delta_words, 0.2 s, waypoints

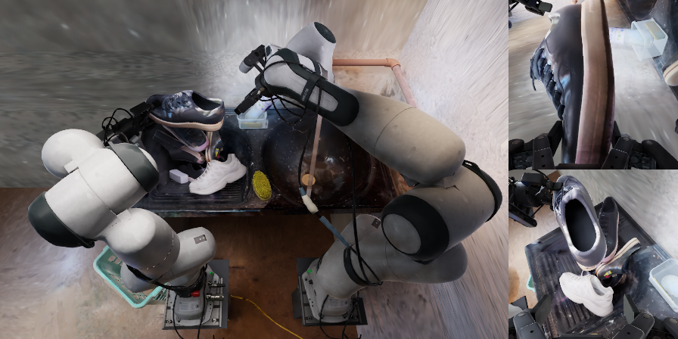R -43 669 646, -59 80 12, 45 21 87, 89. L -348 736 702, 70 -2 72, -14 98 17, 62. Camera 1000, -1 86 51, 100 1 0

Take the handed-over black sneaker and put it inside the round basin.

R left 57 up 32 away 32 tipaway 10 ccw 14 tipleft 9 L up 1 tipaway 0 close 39
